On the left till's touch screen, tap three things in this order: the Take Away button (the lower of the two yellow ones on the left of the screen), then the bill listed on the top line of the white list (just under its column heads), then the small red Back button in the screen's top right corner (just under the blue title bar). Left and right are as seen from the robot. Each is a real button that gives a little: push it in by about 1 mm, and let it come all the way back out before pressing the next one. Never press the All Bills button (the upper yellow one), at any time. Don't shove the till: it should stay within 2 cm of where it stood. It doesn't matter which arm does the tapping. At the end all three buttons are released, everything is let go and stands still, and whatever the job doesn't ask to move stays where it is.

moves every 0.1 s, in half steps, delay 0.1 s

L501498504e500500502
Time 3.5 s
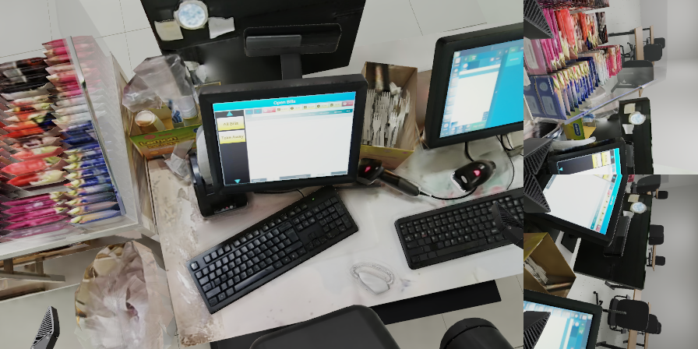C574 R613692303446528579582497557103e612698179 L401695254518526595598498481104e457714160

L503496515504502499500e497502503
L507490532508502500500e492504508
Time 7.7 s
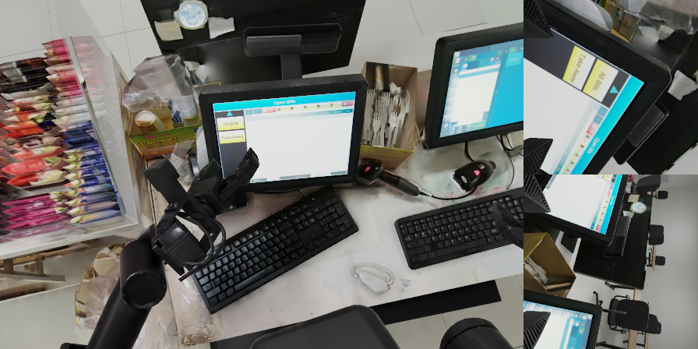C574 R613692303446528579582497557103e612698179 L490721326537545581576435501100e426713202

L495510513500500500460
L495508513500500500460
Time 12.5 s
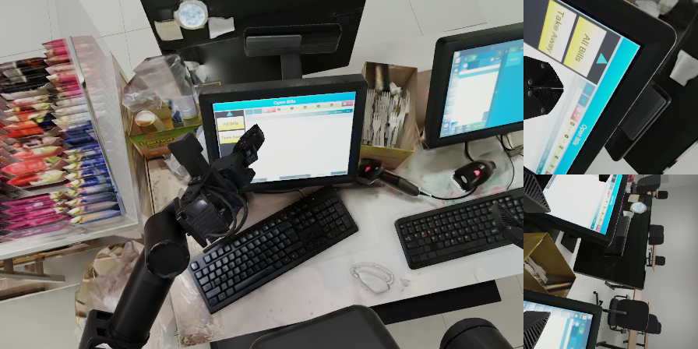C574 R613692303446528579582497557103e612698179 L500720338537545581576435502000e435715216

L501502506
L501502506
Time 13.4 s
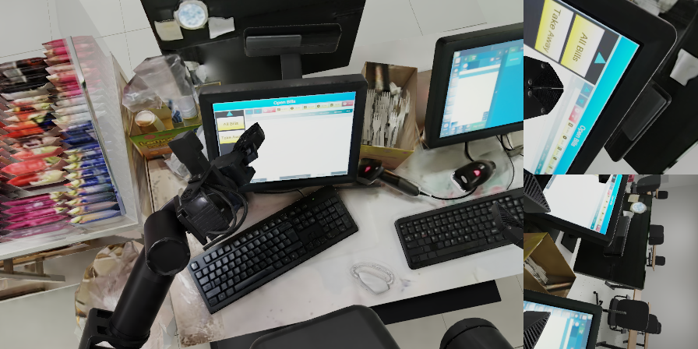C574 R613692303446528579582497557103e612698179 L500720339537545581576435501000e435715216

L502480474
L499480477
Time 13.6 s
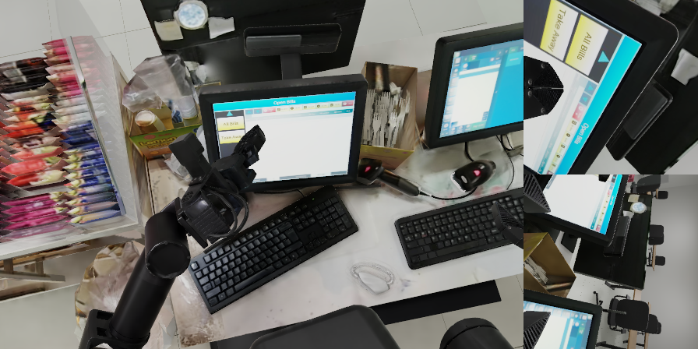C574 R613692303446528579582497557103e612698179 L501719336537546581576435502000e435715215

L499486487
L499494496
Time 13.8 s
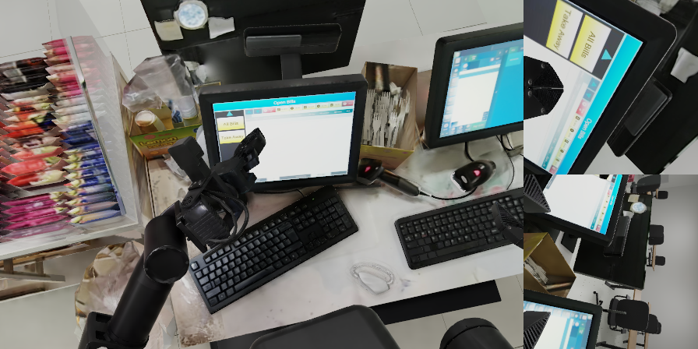C574 R613692303446528579582497557103e612698179 L501718335537546581576435501000e435715214

L498496500
L498496500
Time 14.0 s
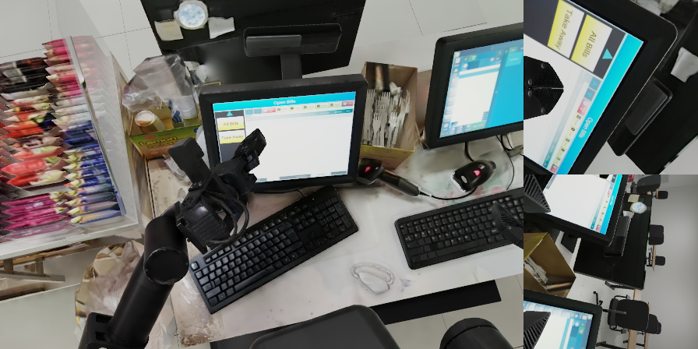C574 R613692303446528579582497557103e612698179 L501718334537546581576435501000e435715214

L498496500
L498496500
L498496501
hold
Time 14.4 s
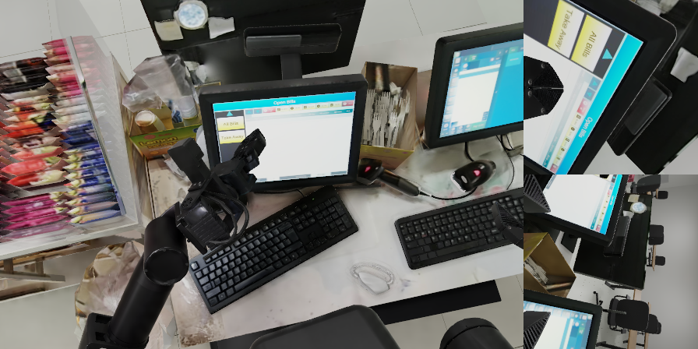C574 R613692303446528579582497557103e612698179 L501717334537545581576435501000e435715214

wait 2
L509496504e502500507
L536490513499502496500e508496527
L577486523497508495500e519490558
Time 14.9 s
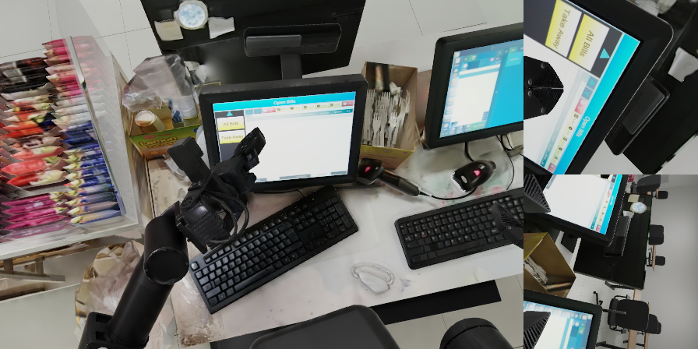C574 R613692303446528579582497557103e612698179 L502716335537545581576435502000e435715216

L612480529497512497500e527482585
L634472532498514501500e534468605
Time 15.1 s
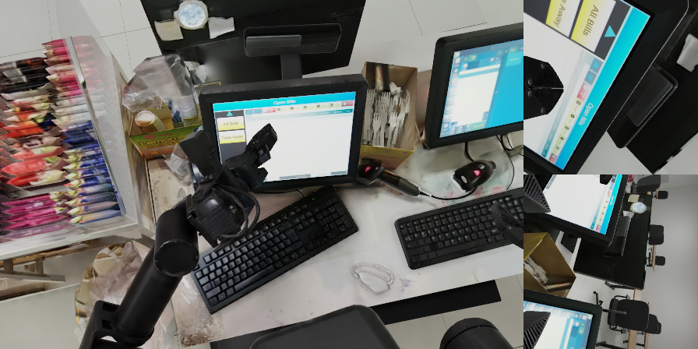C574 R613692303446528579582497557103e612698179 L510716338540546579574433501000e437714221

L645474529498516508500e538456614
L640478523501514515500e540442615
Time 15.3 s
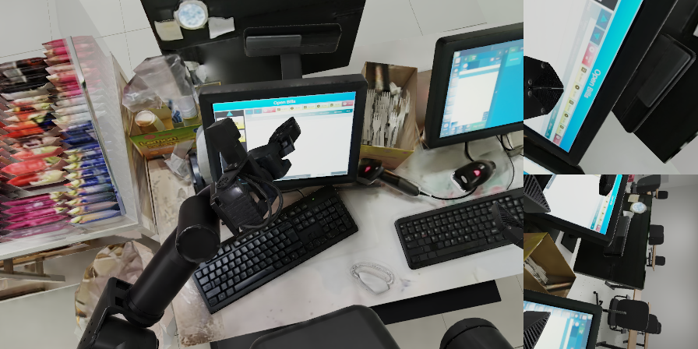C574 R613692303446528579582497557103e612698179 L523714340543547577575434499000e440711231

L625486518503512521500e540432608
L602496512504510526500e539428596
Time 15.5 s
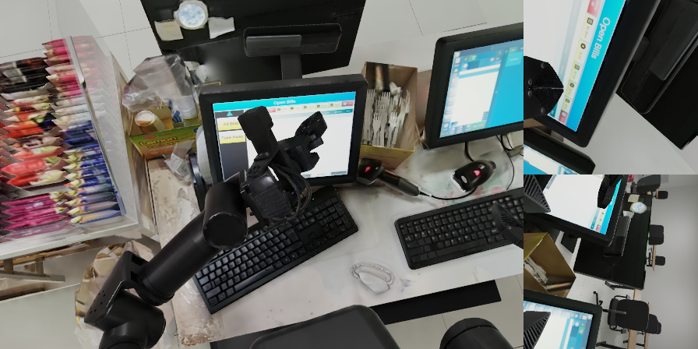C574 R613692303446528579582497557103e612698179 L536712342544550575578437497000e444705242

L573500513506508526500e533432578
L548502514507504524500e527444558
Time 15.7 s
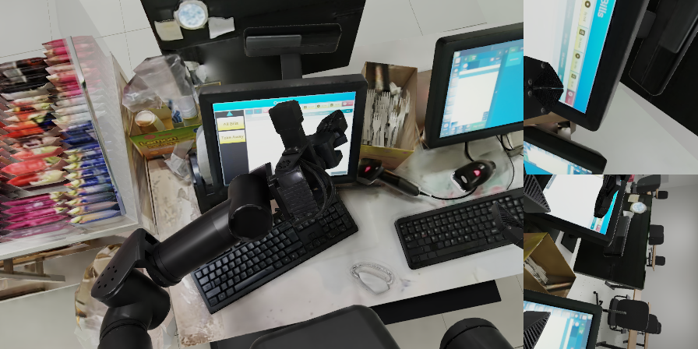C574 R613692303446528579582497557103e612698179 L545713343541553574583444494000e448699251

L524502510505502515500e518462535
L511500505502502507500e508482516
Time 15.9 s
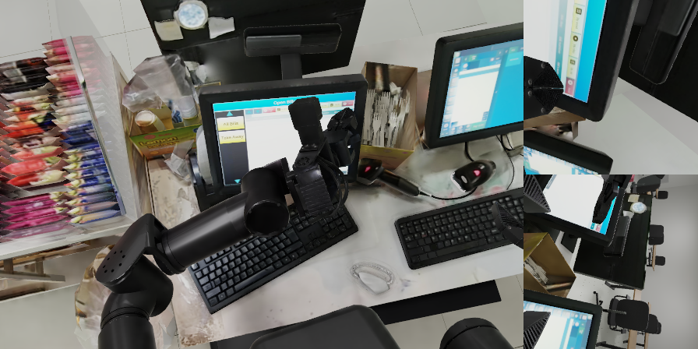C574 R613692303446528579582497557103e612698179 L549713345538554575586450492000e450694255

hold
hold
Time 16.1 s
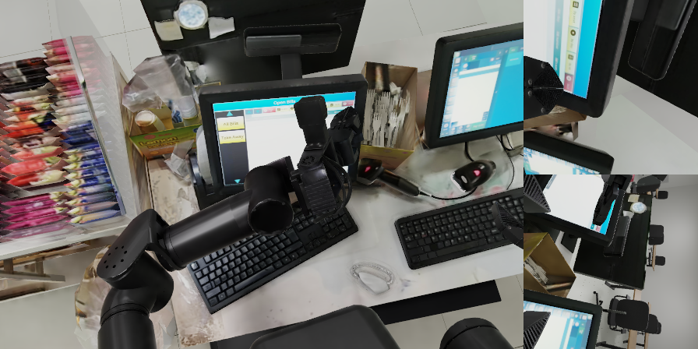C574 R613692303446528579582497557103e612698179 L549712345538554575587451491000e450693257

L502504499
L502504499
hold
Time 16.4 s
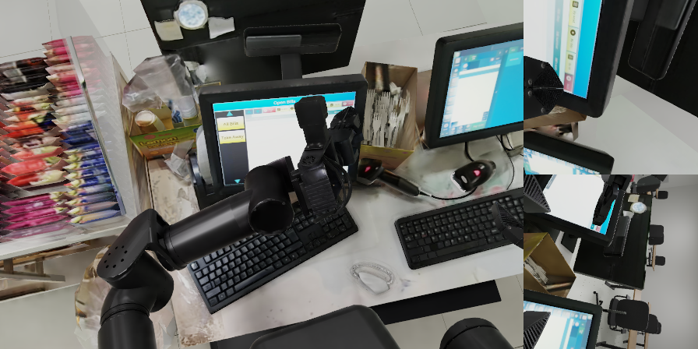C574 R613692303446528579582497557103e612698179 L550713345538554575587452491000e450693257

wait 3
L500502502
L499504506
L498504508
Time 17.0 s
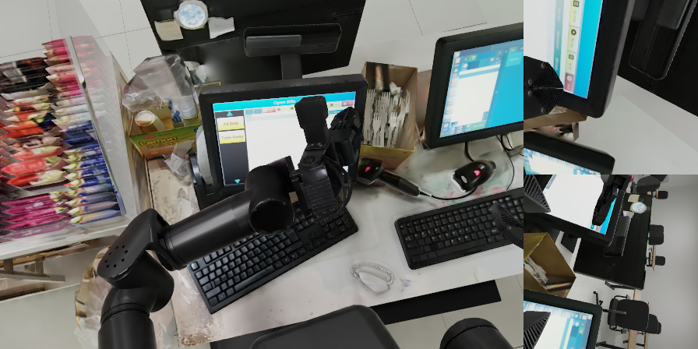C574 R613692303446528579582497557103e612698179 L550713345538554575587452491000e451692257

L501504506
L501504506
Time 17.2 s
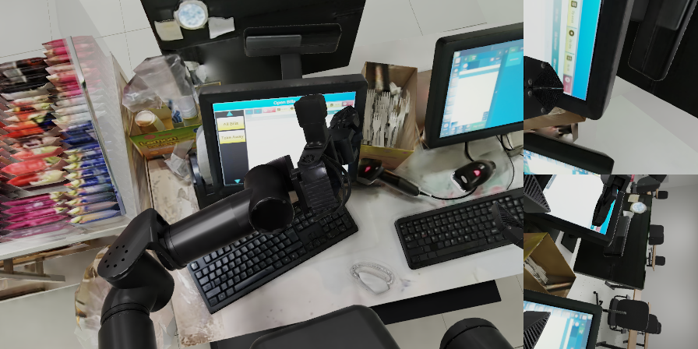C574 R613692303446528579582497557103e612698179 L550713346538554575587452491000e451692257

L501504506e496484509
L499504506e493482511
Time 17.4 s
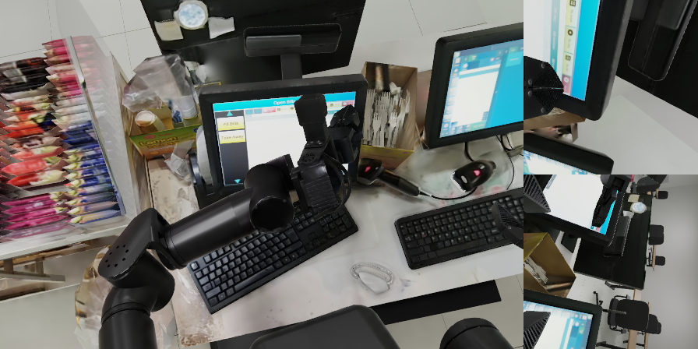C574 R613692303446528579582497557103e612698179 L550714347538554575587451491000e451691258

L496502507
L496504507
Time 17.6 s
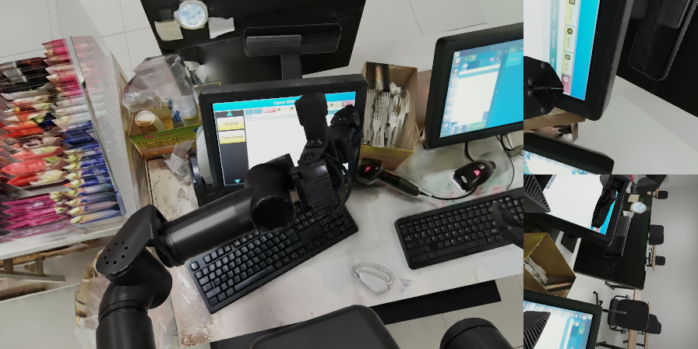C574 R613692303446528579582497557103e612698179 L550714347538554575587452491000e450690258

L499504504
hold
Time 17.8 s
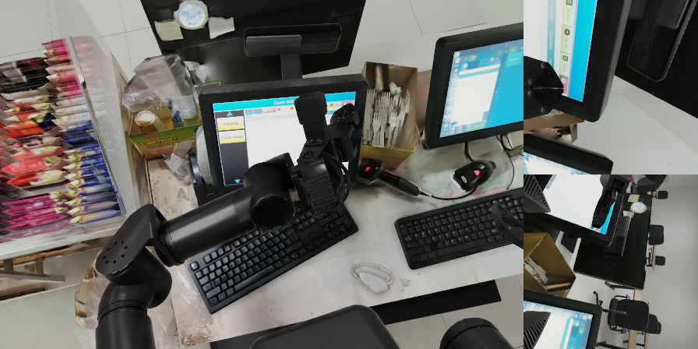C574 R613692303446528579582497557103e612698179 L550714348538554575587452491000e450690259

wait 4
L498496491
L500488482
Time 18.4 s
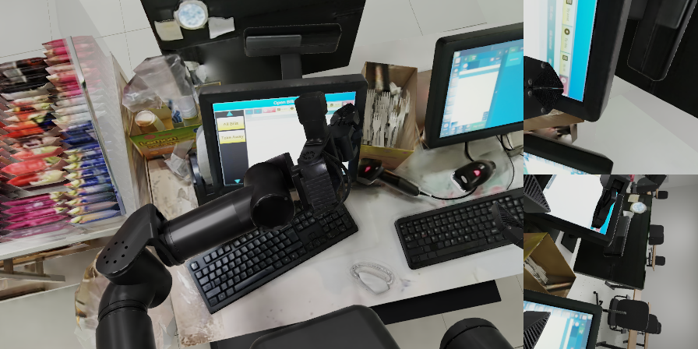C574 R613692303446528579582497557103e612698179 L550714348538554575587452491000e450690259

L504484476
L506480475500500498540
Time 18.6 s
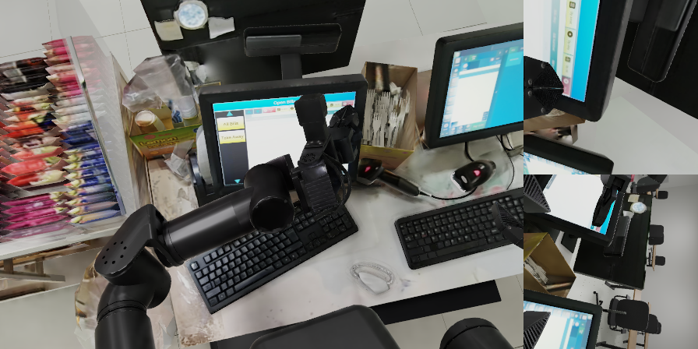C574 R613692303446528579582497557103e612698179 L549713346537555575588452491000e450690258

L504480474500500500540
L505478472500500500540e489490504
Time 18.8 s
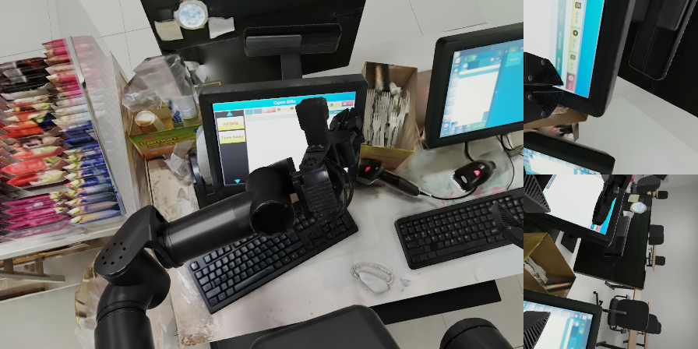C574 R613692303446528579582497557103e612698179 L550712344537555575588452492016e449690258

L505478472500500498540e488488505
L504478474502502499540
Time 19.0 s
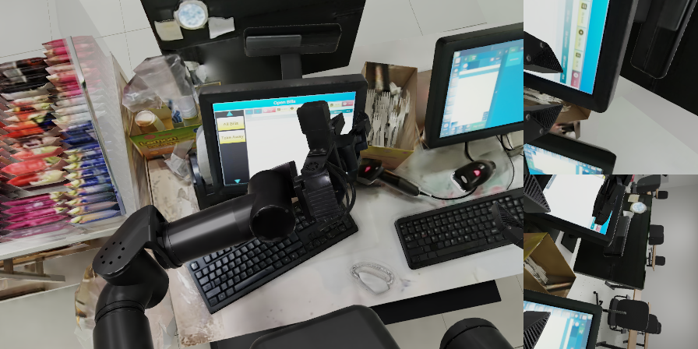C574 R613692303446528579582497557103e612698179 L550710341537555575587452493042e449690258

L505480472500502500540
L505480472500502500540
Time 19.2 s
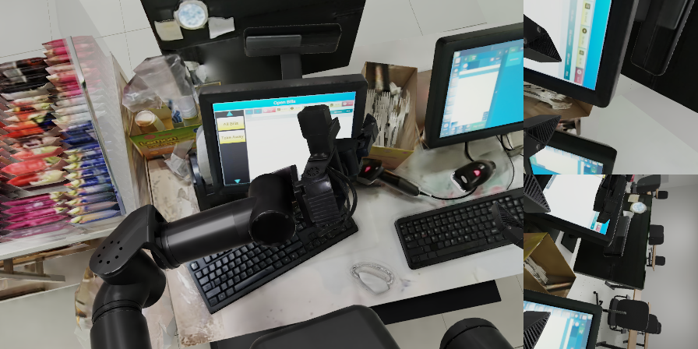C574 R613692303446528579582497557103e612698179 L550709339537555575587452492068e448689259

L505480481500502498529
L502488492500500498517
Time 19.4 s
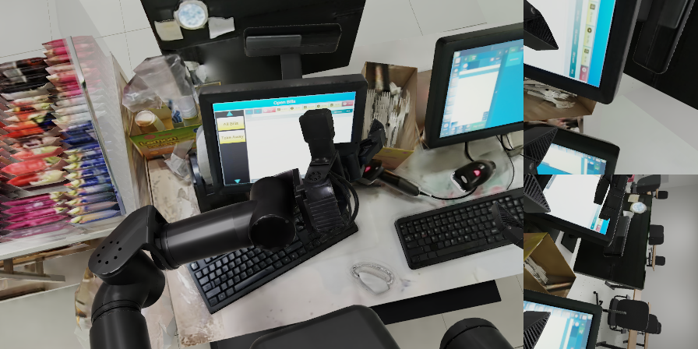C574 R613692303446528579582497557103e612698179 L551707336537555575587452492091e447689259

L500492498500500498507
L500494498
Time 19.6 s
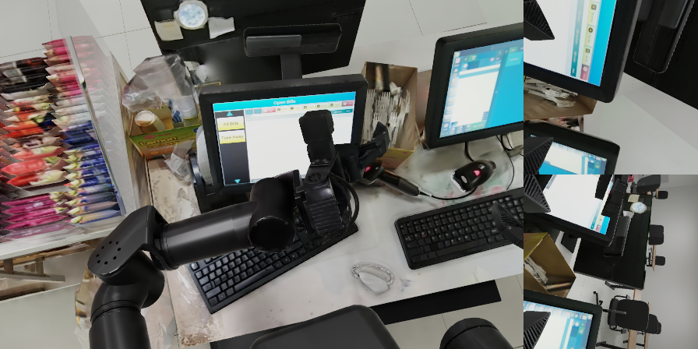C574 R613692303446528579582497557103e612698179 L551707336537555575587452492103e447689259

L502494499
L500494498
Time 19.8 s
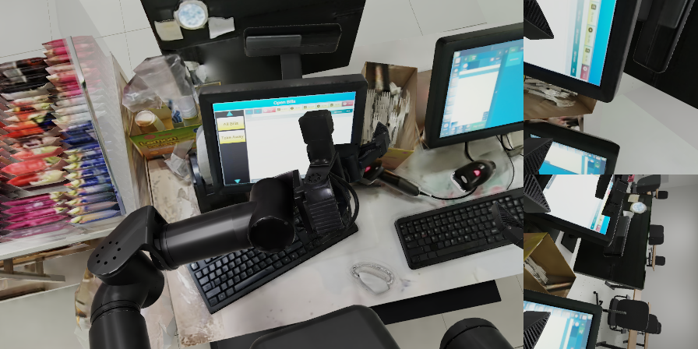C574 R613692303446528579582497557103e612698179 L551707336537555575587452492103e447689258

L502494499
L502496499
hold
